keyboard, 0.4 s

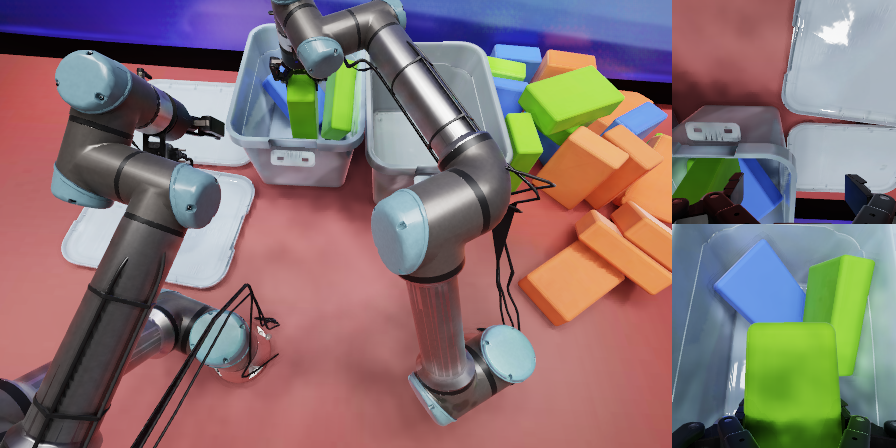R -89 660 764, -1 96 26, 100 1 0, 70. L -291 571 519, 4 86 51, -100 1 6, 88. Camera 999, 0 88 47, 100 0 0

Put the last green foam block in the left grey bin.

R> z18
